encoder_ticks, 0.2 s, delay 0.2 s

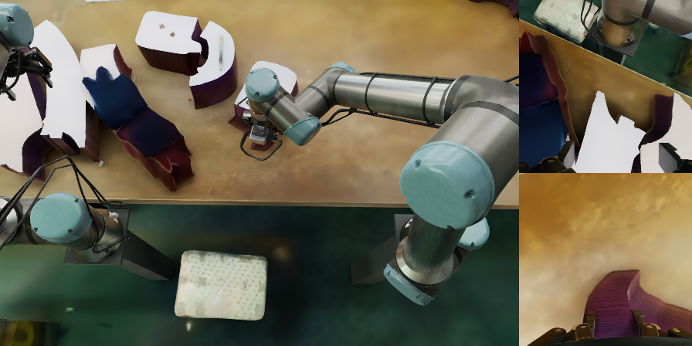R joints 136 -73 112 -134 -99 59, 316 -14 82, 16 -4 -99, 24 97 0, 41. L joints 90 -108 111 -83 -95 -25, 308 579 280, -19 -9 -98, -43 90 0, 88. Camera -220 -11 1075, 37 2 -93, 2 -100 -1
3591,1217,3327,523,927,2721,41,3070,818,3315,1109,966,1767,88

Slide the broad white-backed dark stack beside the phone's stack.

3442,1071,3515,456,940,2560,1,3070,818,3315,1109,966,1767,88
